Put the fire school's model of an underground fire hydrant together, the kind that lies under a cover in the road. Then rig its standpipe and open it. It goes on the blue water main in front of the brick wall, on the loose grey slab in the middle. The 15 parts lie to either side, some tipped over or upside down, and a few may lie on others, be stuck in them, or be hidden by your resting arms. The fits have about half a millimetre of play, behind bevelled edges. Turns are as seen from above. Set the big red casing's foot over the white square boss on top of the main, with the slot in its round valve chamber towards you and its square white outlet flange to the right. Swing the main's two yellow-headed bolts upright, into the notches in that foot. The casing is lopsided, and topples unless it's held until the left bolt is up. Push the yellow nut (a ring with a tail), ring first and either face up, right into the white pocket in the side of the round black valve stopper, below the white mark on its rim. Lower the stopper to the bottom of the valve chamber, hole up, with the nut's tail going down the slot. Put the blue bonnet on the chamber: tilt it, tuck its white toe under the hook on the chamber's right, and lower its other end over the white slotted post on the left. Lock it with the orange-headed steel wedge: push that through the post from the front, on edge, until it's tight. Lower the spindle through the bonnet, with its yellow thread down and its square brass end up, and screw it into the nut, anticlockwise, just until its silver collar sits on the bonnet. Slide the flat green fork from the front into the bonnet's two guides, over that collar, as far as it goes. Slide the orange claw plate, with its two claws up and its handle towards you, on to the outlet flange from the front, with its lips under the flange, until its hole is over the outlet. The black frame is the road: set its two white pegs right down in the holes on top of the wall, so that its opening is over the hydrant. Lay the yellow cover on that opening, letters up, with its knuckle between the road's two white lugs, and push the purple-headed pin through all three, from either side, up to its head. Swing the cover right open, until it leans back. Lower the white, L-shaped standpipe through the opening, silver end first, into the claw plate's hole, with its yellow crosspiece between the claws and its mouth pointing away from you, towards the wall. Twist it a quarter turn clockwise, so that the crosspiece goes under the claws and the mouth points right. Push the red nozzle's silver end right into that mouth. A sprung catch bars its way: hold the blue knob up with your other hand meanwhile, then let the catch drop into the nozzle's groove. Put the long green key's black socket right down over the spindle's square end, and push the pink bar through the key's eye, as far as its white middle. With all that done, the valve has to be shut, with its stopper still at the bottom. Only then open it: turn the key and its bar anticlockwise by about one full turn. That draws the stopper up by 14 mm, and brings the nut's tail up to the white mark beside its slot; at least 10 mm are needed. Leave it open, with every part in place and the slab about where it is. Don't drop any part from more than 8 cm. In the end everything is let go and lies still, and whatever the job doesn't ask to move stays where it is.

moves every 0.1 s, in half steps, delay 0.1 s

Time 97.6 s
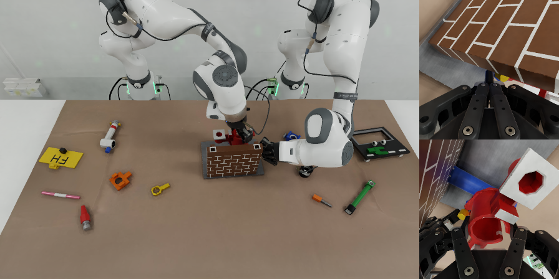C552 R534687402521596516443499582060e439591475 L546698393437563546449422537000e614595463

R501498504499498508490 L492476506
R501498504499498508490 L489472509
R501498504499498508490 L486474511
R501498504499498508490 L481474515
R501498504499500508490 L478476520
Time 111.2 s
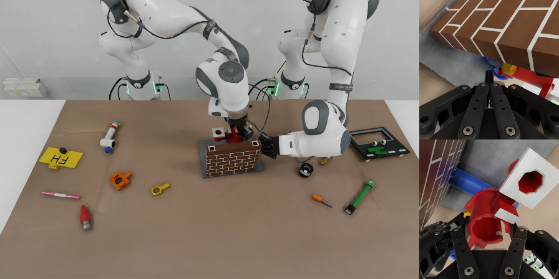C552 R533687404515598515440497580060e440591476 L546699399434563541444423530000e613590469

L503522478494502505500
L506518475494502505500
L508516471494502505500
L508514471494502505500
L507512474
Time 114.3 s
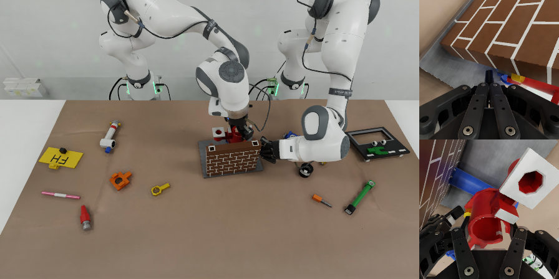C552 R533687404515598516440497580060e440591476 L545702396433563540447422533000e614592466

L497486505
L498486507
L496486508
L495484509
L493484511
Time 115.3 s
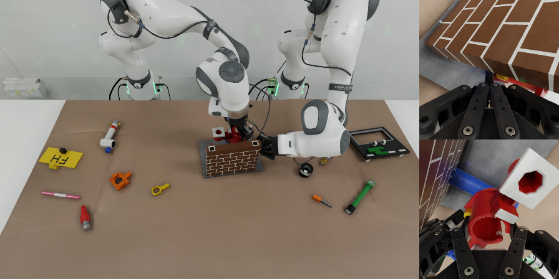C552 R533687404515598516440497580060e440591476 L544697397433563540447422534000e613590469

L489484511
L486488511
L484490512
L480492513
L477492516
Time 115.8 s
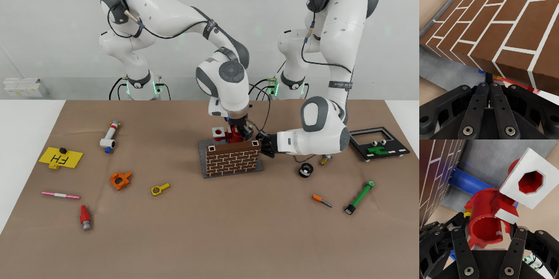C552 R533687404515598516440496580060e440591476 L543695398434563540446423534000e613589470

L472492517
L472492517
L474492515
L474492515
L474492515
L474494515
L474494515
L474494515
L474494515
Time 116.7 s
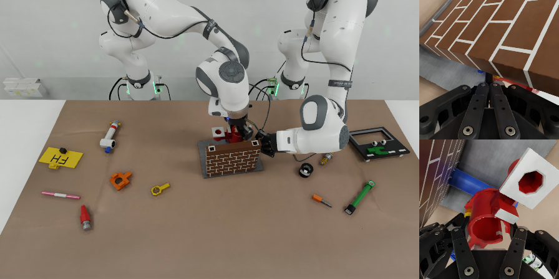C552 R532687405515598516439496580060e440591476 L543694398434564539445423534000e613588471

L474494515
L474494515
R502500499499500498514 L474494515
R502500499499500498510 L474494515
R502500499499500498510 L474494515
R497502502500500500505 L476492514
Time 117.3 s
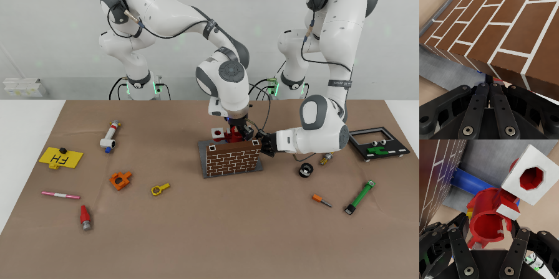C552 R533686404516598515440498580068e440591476 L543694398434564539445423534000e613588471

R493514511 L476494514
R492522512 L476494511
R492524512 L476494511
R493522511 L476494511
R495516507 L477494513
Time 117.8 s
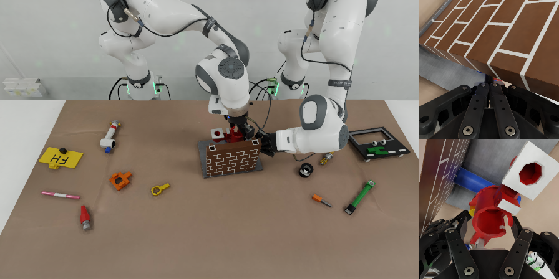C552 R533685404516598514440498580070e440590477 L542694398434564539445423534000e613588471

R498510501 L476494511
R499506498 L476494511
L476494511
L477494510
R500498497 L477494510
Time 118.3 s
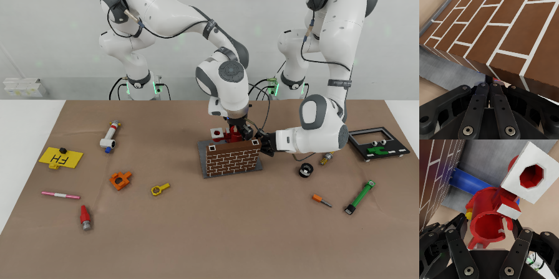C552 R532687405515598515440497580070e440590476 L542694399434564539445423533000e613588471

R500498497 L477494510
R500498497 L477494510
L477494510
L477494510
R502498499 L477494510
R503498500 L477494510
R503498500 L477494510
R503498500 L477494510
R503498500 L477494510
R503498500 L477494510
R503498500 L477494510
L477494510
L477494510
L477494510
R495476497 L477494510
R489452493 L477494510
R477416487 L477494510
R465386485 L477494510
R434374468500500503500 L477494510
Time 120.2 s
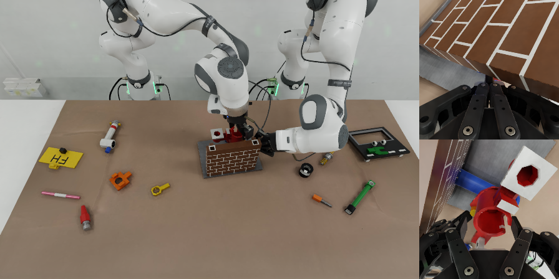C552 R532681402516598515440498580070e439590477 L542694399434564539445423533000e613588471

R407374456501502504500 L477494510
R376406440499504506500 L477494510
R357438429499506508500 L477494510
R348476424496508511483 L477494510
R346500425494508512483 L477494510
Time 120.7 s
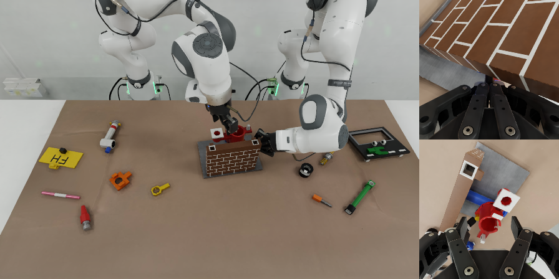C552 R513662391514598512441498581070e433586479 L542694399434564539445423533000e613588471

R346518425494508515484 L477494510
R342530429492508516500 L477494510
R341544432492510519500 L477494510
R344556432491510517500 L477494510
R351572431491508517500 L477494510
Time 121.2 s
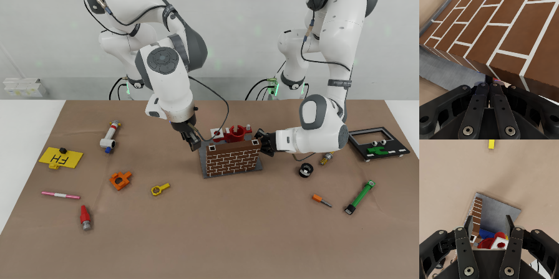C552 R485664374509599508446498584053e427586477 L542694399434564539445423533000e613588471

R356584431490508516500 L477494510
R368602436491506515500 L477494510
R377616442493506513500 L477494510
R407622459494504512500 L477494510
R431622471496502511500 L477494510
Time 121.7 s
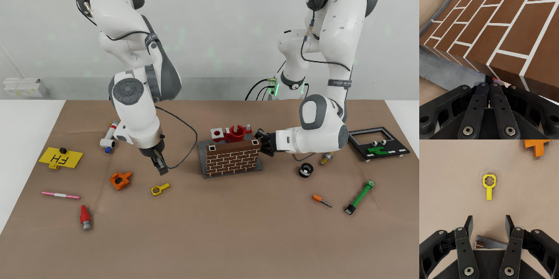C552 R460681361503600502451499587053e423589472 L542694399434564539445423533000e613588471

R459608487496500508500 L477494510
R475592497498500507500 L477494510
R482572504498498507500 L477494510
R482558506498498507500 L477494510
R482536506498498507500 L477494510
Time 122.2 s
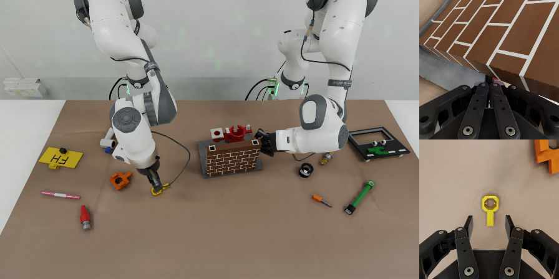C552 R456699358502600502452500588053e423593466 L542694399434564539445423533000e613588471

R484520505498500507500 L477494510
R482508504498500507500 L477494510
R482504504498500507500 L477494510
R482504504498500507500 L477494510
R482504504498500507500 L477494510
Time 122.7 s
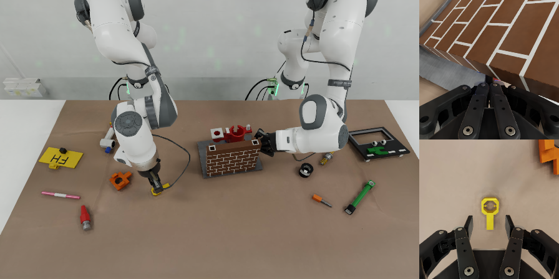C552 R455702358502600501452500588053e423594465 L542694399434564539445423533000e613588471

R487504506 L477494510
R492502506 L477494510
R497500505 L477494510
R499496506 L477494510
R501494504 L477494510
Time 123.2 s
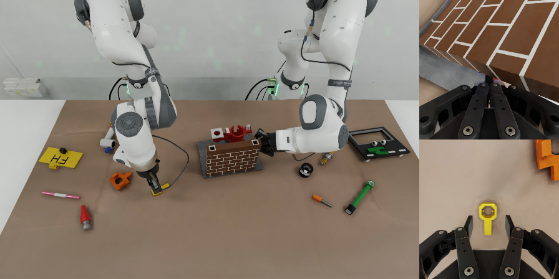C552 R453704358499600501451499587053e423594465 L542694399434564539445423533000e613588471

R501494504 L477494510
R500496503 L477494510
L477494510
L477494510
L477494510
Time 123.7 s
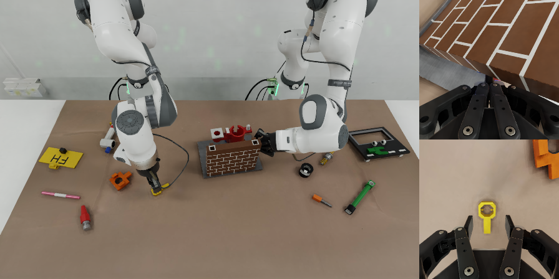C552 R453703358499600500452499588053e423593466 L542694399434564539445423533000e613588471

L477494510
L477494510
L508478497501498502500
L536462481500500500500
L562428479
L584402477
L567394521476518496500
L541396567450538491500
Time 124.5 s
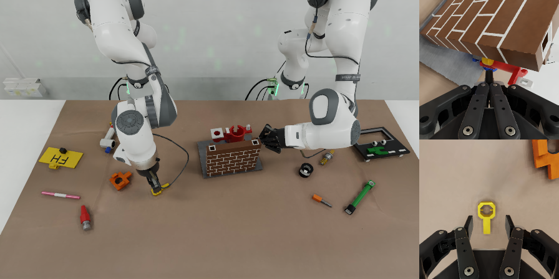C552 R453703358499600500452499588053e423593466 L549685398434564540446423534000e614585476

L503414600429558490500
L480432623418570486500
L473456621417578482500
L472472609418582481500
L472482594425586480500
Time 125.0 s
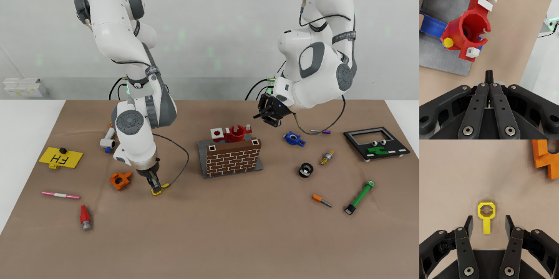C552 R453703358499600500452499588053e423593466 L546669415453582532465449579000e609576502

L469486580430590479500
L465490569437594476500
L458490564443598473500
L451492557451600470500
L446492551457602468500
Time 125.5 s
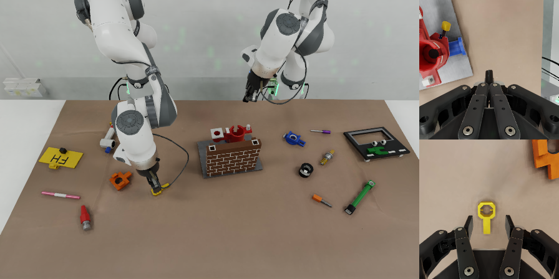C552 R453703358499600500452499588053e423593466 L538667432483598514514488598000e605574526

L439496543464604465500
L433498538472604461500
L423502528479604458500
L411506520487604454500
L401520507500600449500
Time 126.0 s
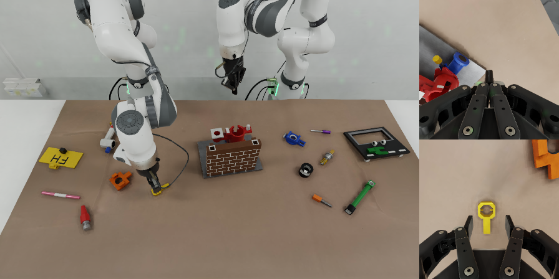C552 R453703358499600500452499588053e423593466 L529667443516598491570496571000e602576529

L392532496511596446500
L390546477521590445500
L391560462529582446500
L400580441535578441500
L409596427540574435500
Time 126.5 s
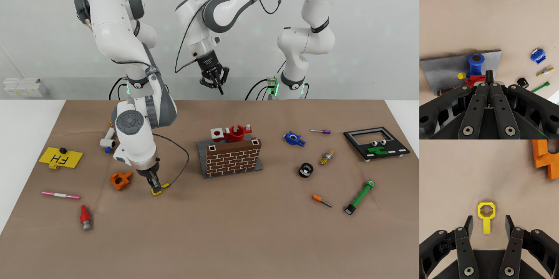C552 R453703358499600500452499588053e423593466 L516670443543585468590463522000e594578506

L427612407544572427500
L442624395545568421500
L472626390539552433500
L497622393533536448500
L520602413524518469500
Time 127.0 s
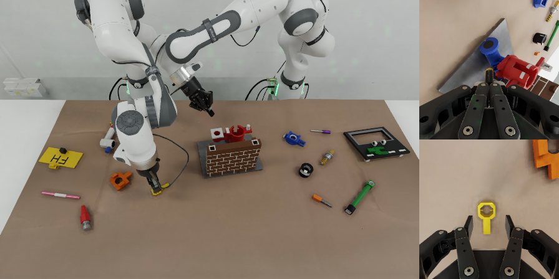C552 R453703358499600500452499588053e423593466 L508688427561568459564427475000e576597477

L535578429516508482500
L536556449511504489500
L531546458509504495500
L520538471508506497500
L514532479508506497500
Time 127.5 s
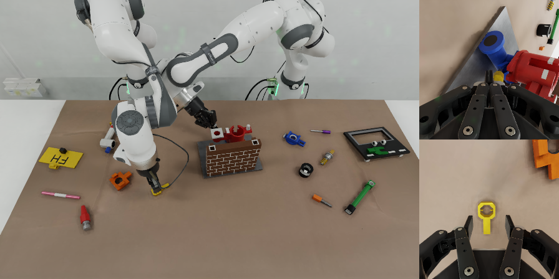C552 R453703358499600500452499588053e423593466 L513699417566564461556423469000e573605470

L509526485508506497500
L504522486506506498500
L504522486505506496500
L504522486505506496500
L504520489505504496500
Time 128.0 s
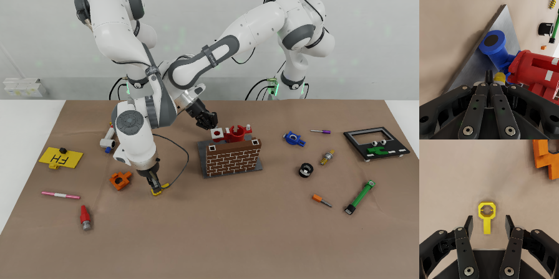C552 R453703358499600500452499588053e423593466 L514700416566564460555423467000e573605469

L505516491
L502512493
L499508496
L496502498
L494498502
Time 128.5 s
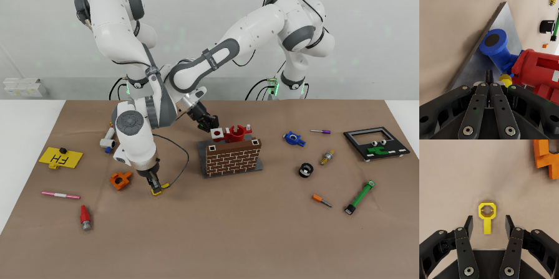C552 R453703358499600500452499588053e423593466 L516703415566564460553423465000e573606468

L493496501
L493496501
L494496502
L494498502
L495498504
L497500502
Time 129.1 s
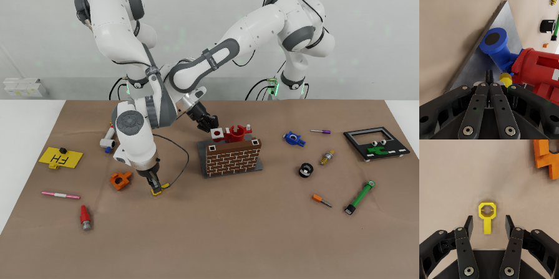C552 R453703358499600500452499588053e423593466 L515702415566564460554423465000e573606468

hold
hold
hold
hold
hold
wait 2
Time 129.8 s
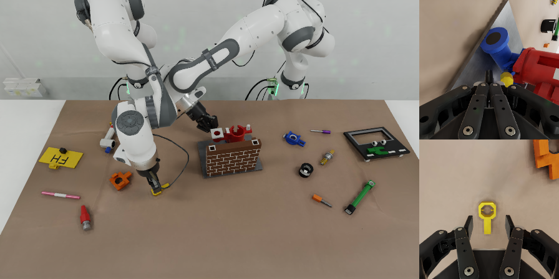C552 R453703358499600500452499588053e423593466 L514703415566564461554423465000e573606468

hold
L501498504
L501500504
L504494502
L507490499
L508486497
L508484497
L509482498
L509480498
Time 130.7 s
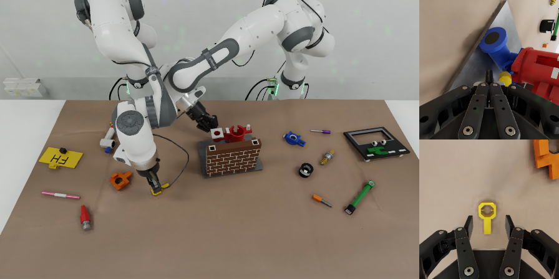C552 R453703358499600500452499588053e423593466 L515702415566564461554423465000e573606468

L512478498
L515474496
L518472494
L521470494
L523468494
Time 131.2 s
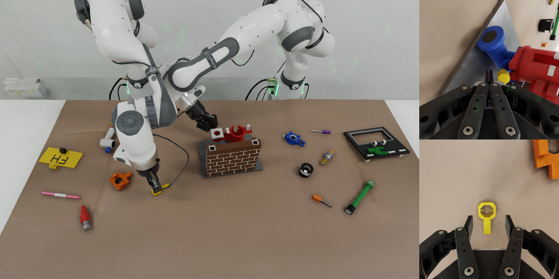C552 R453703358499600500452499588053e423593466 L514701414566564461554423465000e573606468

L523466494
L525464496
L528464496
L530468496
L535472495
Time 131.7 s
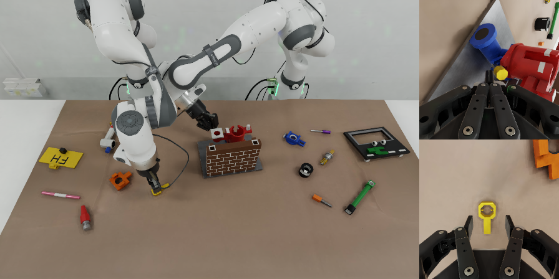C552 R453703358499600500452499588053e423593466 L515697413566564460554423465000e574605469

L534478498
L537482499
L538482500
L537484501
L534486504
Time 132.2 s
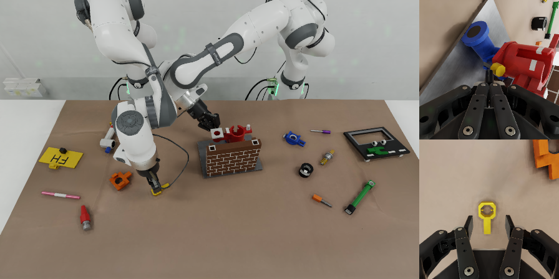C552 R453703358499600500452499588053e423593466 L517696411566564461554423466000e575603469

L529488508
L527488509
L523490510
L517494509
L512496508
